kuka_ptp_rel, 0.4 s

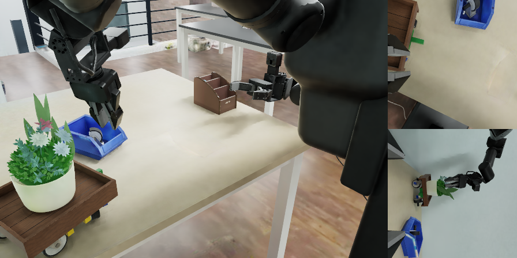R joints -18 -44 48 -80 -54 -31 67, 360 -100 166, 0 99 14, 100 1 -1, 97. L joints -32 118 -42 -136 61 38 -36, 289 387 237, 16 -24 -96, -85 -53 -1, 24. Camera -322 627 551, 69 -54 -47, -62 -79 0

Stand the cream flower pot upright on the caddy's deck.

R: GRIP(97.0)
L: PTP_REL {A1 -0.25, A2 -0.26, A3 0.03, A4 -0.22, A5 0.61, A6 -0.20, A7 0.33}
L: GRIP(24.7)
